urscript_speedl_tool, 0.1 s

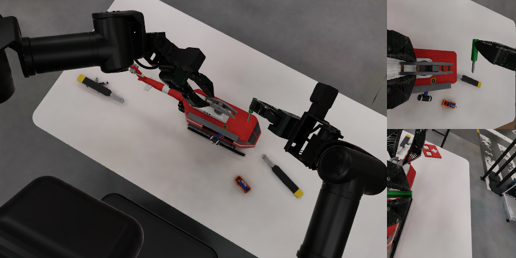R 169 954 331, -42 65 63, 80 59 -7, 11. L 43 990 352, 60 74 -32, -48 1 -88, 20. Camera 1179, 0 97 26, 100 0 0

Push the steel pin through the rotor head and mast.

speedl(in_tool([0.052, -0.045, 0.096, 0.02, -0.21, 0.61]), a=5) # right
rq_move(255) # right
speedl(in_tool([0.000, 0.000, 0.000, 0.00, 0.00, 0.00]), a=5) # left
rq_move(255) # left
